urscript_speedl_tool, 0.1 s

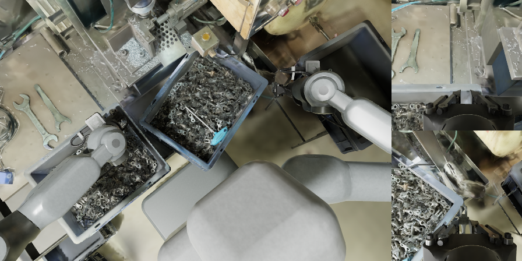R 276 1047 347, -16 94 31, 99 15 7, 21. L -294 1051 269, -27 82 51, 80 -11 59, 19. Camera 1252, 0 98 19, 100 0 0

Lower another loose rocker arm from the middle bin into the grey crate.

speedl(in_tool([0.030, 0.299, -0.034, -0.22, 0.16, 0.47]), a=5) # right
rq_move(255) # right
speedl(in_tool([-0.170, 0.181, -0.063, -0.21, -0.08, -0.15]), a=5) # left
rq_move(200) # left
